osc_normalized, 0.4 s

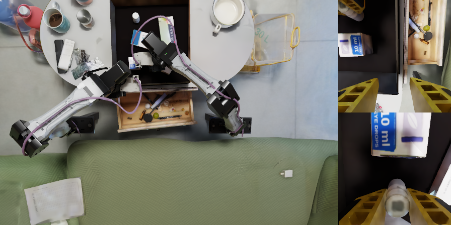R 290 8 52, -4 32 -95, 99 12 0, 27. L 189 127 132, 7 -24 -97, -100 -7 -5, 41. Camera 151 2 1101, -8 -7 -99, 1 -100 7

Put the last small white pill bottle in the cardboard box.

[0.004, 0.003, -0.003, 0.002, -0.007, 0.000, 0.02, 0.000, 0.000, 0.000, 0.000, 0.000, 0.000, 0.15]
